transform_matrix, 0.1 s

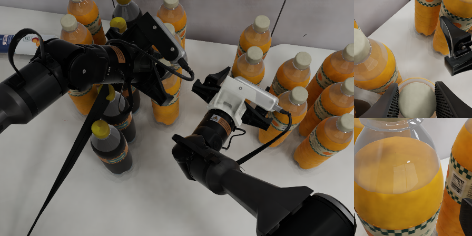R 445 -116 158, 87 -36 -35, -38 -92 1, 83. L 413 46 246, 48 -47 -74, -70 -71 0, 30. Camera 80 -32 865, 35 6 -93, 15 -99 0
right matrix: 0.326 -0.381 0.865 0.445 -0.123 -0.924 -0.361 -0.116 0.937 0.011 -0.349 0.158; gripper: 0.083
left matrix: 0.527 -0.703 0.477 0.413 -0.525 -0.711 -0.467 0.046 0.668 -0.004 -0.744 0.246; gripper: 0.030

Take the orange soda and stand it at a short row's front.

right matrix: 0.335 -0.378 0.863 0.465 -0.122 -0.926 -0.358 -0.119 0.934 0.014 -0.357 0.157; gripper: 0.080
left matrix: 0.535 -0.705 0.466 0.411 -0.526 -0.709 -0.469 0.046 0.661 0.006 -0.750 0.239; gripper: 0.020
